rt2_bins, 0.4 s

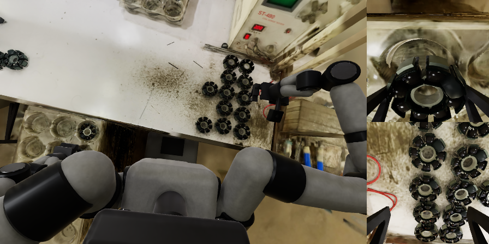R 380 -331 175, 0 0 -100, 0 100 0, 89. L 31 429 40, -1 1 -100, -100 1 1, 83. Base. Camera 152 15 742, 15 -6 -99, 13 -99 8

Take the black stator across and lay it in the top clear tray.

0 128 128 128 128 128 128 1 131 128 116 128 126 127 136 128 128 128
